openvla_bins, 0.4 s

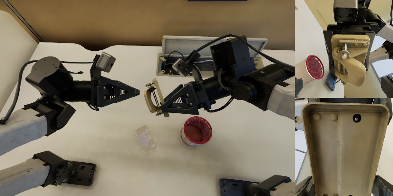R 47 18 360, -94 34 10, 8 -9 99, 52. L -39 -15 372, 100 3 -4, -4 6 -100, 81. Camera 566, -5 -43 -90

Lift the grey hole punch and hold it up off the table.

128 129 127 127 127 127 34 128 128 127 127 128 127 255
